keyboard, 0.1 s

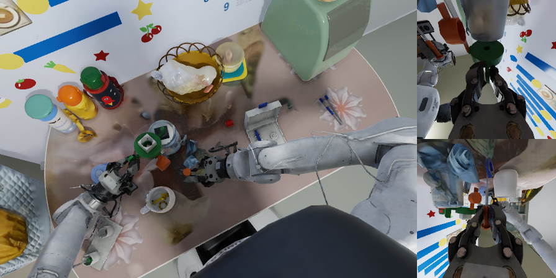R -52 785 96, -79 61 -4, 5 0 -100, 11. L -229 762 137, 68 -7 73, -73 -1 68, 8. Camera 914, 0 97 26, 100 0 0

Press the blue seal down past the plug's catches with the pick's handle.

R> f3 x11 L> x8
